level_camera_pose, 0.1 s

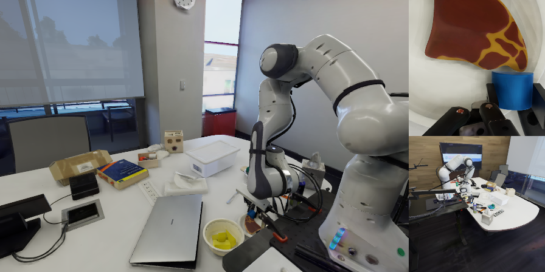R 238 629 724, -8 99 15, -70 -16 70, 34. Camera 657, 1 35 94, 100 -3 0
R560657431492599515430484570034

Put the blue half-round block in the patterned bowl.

R562643439493599510420488558000
